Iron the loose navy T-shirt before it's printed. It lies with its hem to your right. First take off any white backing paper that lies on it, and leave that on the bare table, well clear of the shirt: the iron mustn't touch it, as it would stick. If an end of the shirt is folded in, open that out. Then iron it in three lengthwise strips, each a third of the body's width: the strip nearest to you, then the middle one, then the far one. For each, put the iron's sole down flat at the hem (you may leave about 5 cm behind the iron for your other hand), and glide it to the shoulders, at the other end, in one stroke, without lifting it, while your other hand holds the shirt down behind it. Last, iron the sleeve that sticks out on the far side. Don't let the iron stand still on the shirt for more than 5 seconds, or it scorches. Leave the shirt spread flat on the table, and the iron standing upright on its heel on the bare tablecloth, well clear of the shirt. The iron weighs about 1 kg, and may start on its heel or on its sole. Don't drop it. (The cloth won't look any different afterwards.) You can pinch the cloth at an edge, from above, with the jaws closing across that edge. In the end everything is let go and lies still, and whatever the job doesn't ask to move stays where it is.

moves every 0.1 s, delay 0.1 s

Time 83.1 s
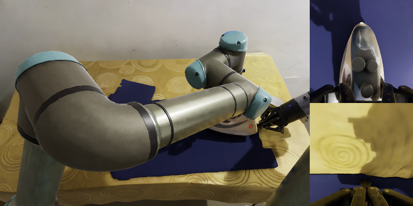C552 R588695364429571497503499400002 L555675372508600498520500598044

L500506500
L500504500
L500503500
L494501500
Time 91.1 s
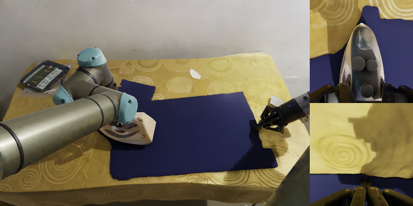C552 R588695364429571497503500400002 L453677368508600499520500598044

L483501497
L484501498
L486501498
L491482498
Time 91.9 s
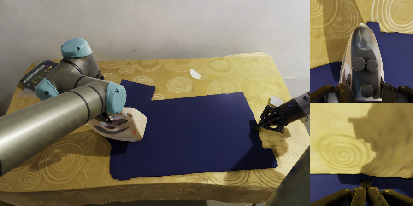C552 R588695364429571497503500400002 L446668367508600498520500598044

hold
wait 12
R499498499 L508500503
R499495499 L516500505
R499489504 L538499513
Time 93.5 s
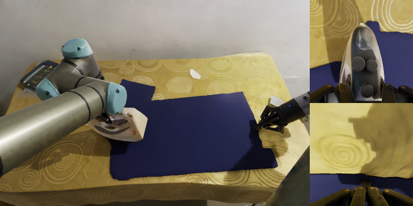C552 R588694364429571497503499400002 L447669368508600498520500598044

R500485510 L553499518
R499483523 L570499523
R498484532 L574499524
R498490545 L578499525
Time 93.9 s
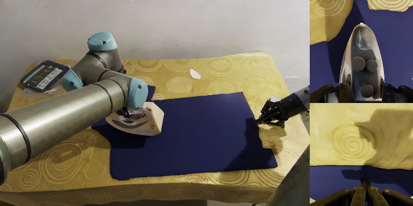C552 R588689369429571497503499400002 L466668374508600498520500598044

R498495551 L578499526
R498502548 L578499525
R497506541 L577499526
R498511527 L577499525
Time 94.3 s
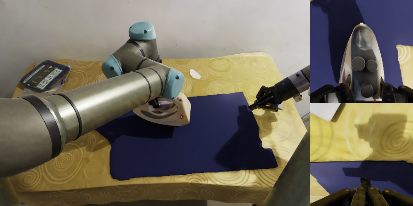C552 R588688386429571497503499400002 L495668384508600498520500598044

R498513519 L577500525
R499513508 L578499525
R499512504 L577499525
R499510500 L577499525
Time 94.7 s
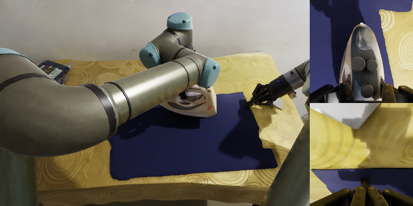C552 R587692392429571497503499400002 L523668393508600498520500598044

R499509500 L576501524
R499507500 L565506521
R499506500 L553511517
R499505500 L530515510
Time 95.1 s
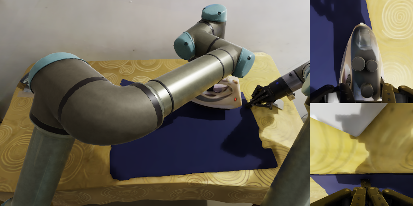C552 R587694392429571497503499400002 L548669402508600498520500598044

R499504500 L517516505
R499504499 L504513501
R499503499 L503509501
R499503499 L501503500
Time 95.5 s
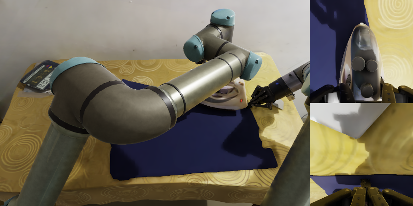C552 R587695392429571497503500400002 L554674403508600498520500598044

R499503499
R499503499
R499503499
R499502499
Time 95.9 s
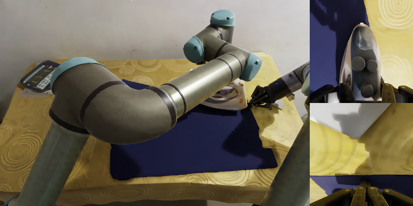C552 R587695392429571497503500400002 L554675403508600498520501598044

R499502499
R499502499
R499502499
R499502499 L500502500
R499502499 L500504500
R499502499 L500505500
R499502499 L500506500
R499502499 L500505500
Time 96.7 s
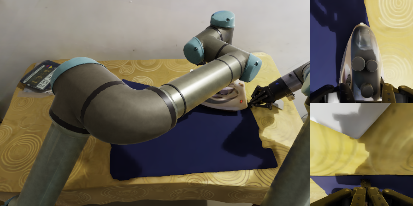C552 R587695392429571497503500400002 L555676404508600498520500598044

R499502499 L500505500
R499503499 L494503500
R499502499 L488503500
R499502499 L482502499
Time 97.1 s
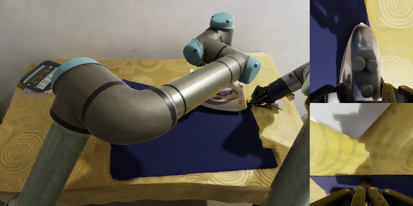C552 R587695392429571497503500400002 L554677403508600498520500598044

R499502499 L482502500
R499502499 L482503499
R499502499 L482503500
R499502499 L481502499
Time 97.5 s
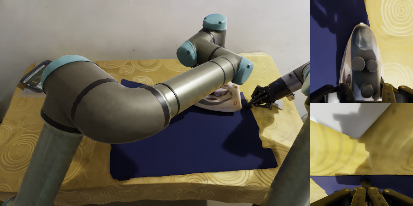C552 R587695392429571497503500400002 L548677403509600498520500598044

R499503499 L483503500
R499503499 L483502499
R499503499 L483502499
R499502499 L480502499
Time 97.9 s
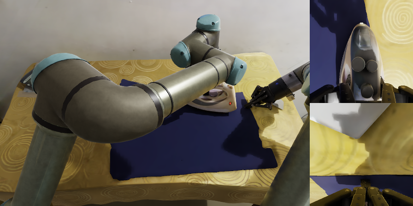C552 R587695392429571497503500400002 L543677403509600498520500598044

R499502499 L481503499
R499502499 L481503499
R499502499 L481503499
R499502499 L480503499
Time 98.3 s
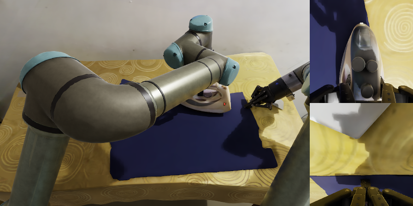C552 R587695392429571498503500400002 L537677403509600499520500598044

R499502499 L483503499
R499502499 L483503499
R499502499 L483503499
R499502499 L480503499
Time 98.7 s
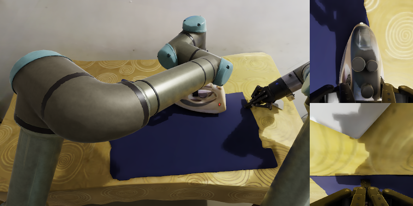C552 R587695392429571498503500400002 L532677403509600499520500598044

R499502499 L481503498
R499502499 L480502498
R499502499 L480503498
R499502499 L480503499
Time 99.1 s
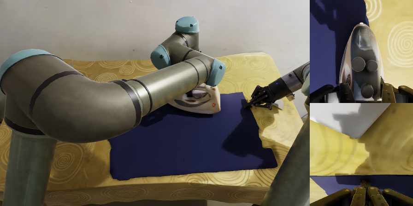C552 R587695392429571498503500400002 L526677402509600499520500598044

R499502499 L484503499
R499502499 L483503499
R499503499 L483503499
R499502499 L480503499
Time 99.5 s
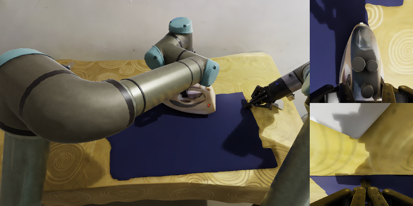C552 R587695392429571498503500400002 L522677402509600499520500598044

R499502499 L481503499
R499502499 L480503498
R499502499 L480503498
R499503499 L480503498
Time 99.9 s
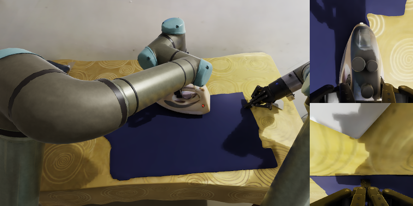C552 R587695392429571498503500400002 L515677402509600499520500598044

R499503499 L483503499
R499502499 L484503499
R499502499 L483502499
R499502499 L480502498
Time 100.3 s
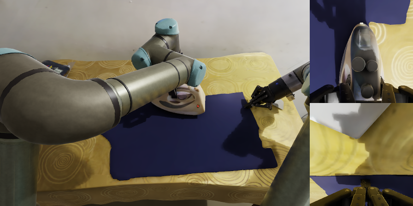C552 R587695392429571498503500400002 L510677402509600499520500598044

R499502499 L480502498
R499502499 L481503498
R499502499 L481503499
R499502499 L481503498
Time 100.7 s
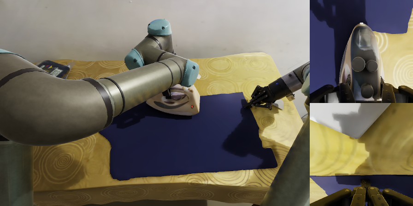C552 R587695392429571498503500400002 L504677401509600499520500598044

R499502499 L483503498
R499502499 L483502498
R499502499 L482502499
R499502499 L480502499
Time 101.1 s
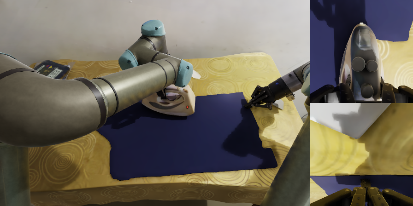C552 R587695392429571498503500400002 L498677401509600499520500598044

R499502499 L481502498
R499502499 L481503498
R499502499 L481503498
R499502499 L481503499
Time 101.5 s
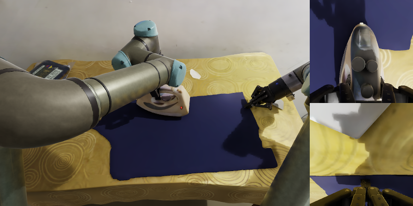C552 R587695392429571498503500400002 L492677401509600499520500598044

R499502499 L484503498
R499502499 L484503498
R499503499 L483503498
R499502499 L480502498
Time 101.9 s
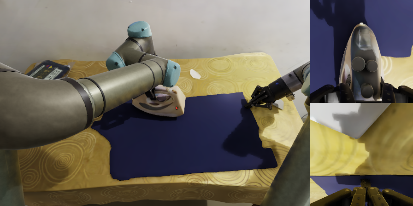C552 R587695392429571498503500400002 L488677401509600499520499598044

R499502499 L480502498
R499502499 L481502498
R499502499 L481502498
R499503499 L481503498
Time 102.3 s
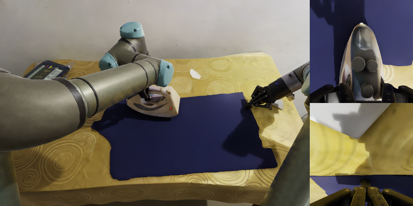C552 R587695392429571498503500400002 L481677400509600499520500598044

R499502499 L484503498
R499502499 L484503498
R499502499 L483503498
R499502499 L480503498
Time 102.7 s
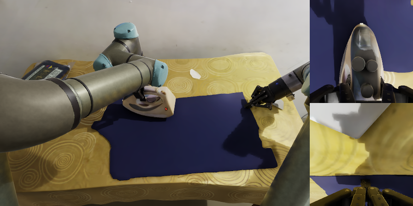C552 R587695392429571498503500400002 L476677400509600499520500598044

R499502499 L481503498
R499503499 L481502498
R499502499 L481502498
R499502499 L481502498
